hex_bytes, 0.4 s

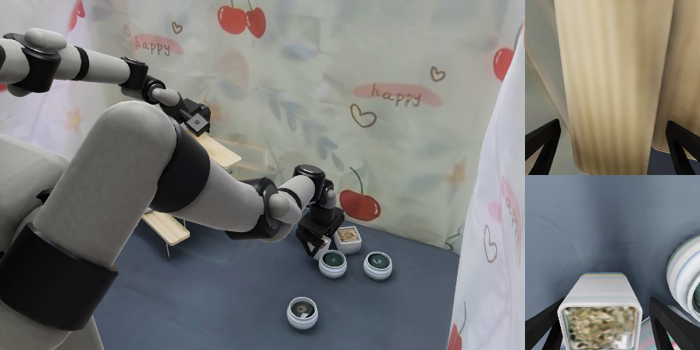R 135 790 813, 1 100 1, 61 -1 79, 66. L -179 627 1029, 31 94 17, -69 34 -63, 89. Camera 818, 0 58 81, 100 0 0

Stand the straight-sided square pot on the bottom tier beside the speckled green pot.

80480D80280080080041380080080080080080000D
